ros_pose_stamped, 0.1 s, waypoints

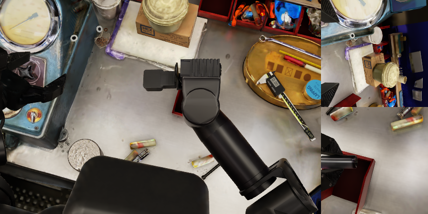R 420 -43 98, 1 -8 -100, 98 21 0, 25. L 371 319 271, 77 -26 -58, -30 -95 4, 103. Camera 71 -36 1156, 29 8 -95, 27 -96 0
right_pose: {position: {x: 0.4204, y: -0.0425, z: 0.0978}, orientation: {x: 0.626, y: 0.779, z: -0.026, w: 0.029}}
right_gripper: {position: 0.0251}
left_pose: {position: {x: 0.3706, y: 0.3192, z: 0.2707}, orientation: {x: 0.882, y: -0.123, z: 0.447, w: 0.088}}
left_gripper: {position: 0.1030}

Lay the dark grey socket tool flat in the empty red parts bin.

right_pose: {position: {x: 0.4454, y: -0.0356, z: 0.1038}, orientation: {x: 0.716, y: 0.697, z: -0.030, w: 0.028}}
right_gripper: {position: 0.0144}
